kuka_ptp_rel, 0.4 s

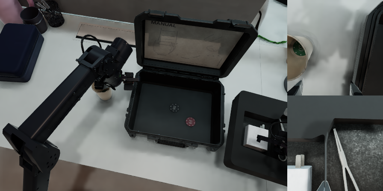R joints -9 80 82 -61 -2 -3, 344 -357 205, 48 -5 -88, -11 -99 0, 1. L joints -21 126 129 -77 -8 -28, 463 154 137, 26 3 -97, 15 -99 1, 55. Camera 146 -7 778, 42 8 -91, 19 -98 0

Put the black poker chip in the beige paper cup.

R: GRIP(0.0)
L: PTP_REL {A1 -6.09, A2 -1.07, A3 -4.89, A4 9.03, A5 0.44, A6 7.39}
L: GRIP(56.4)
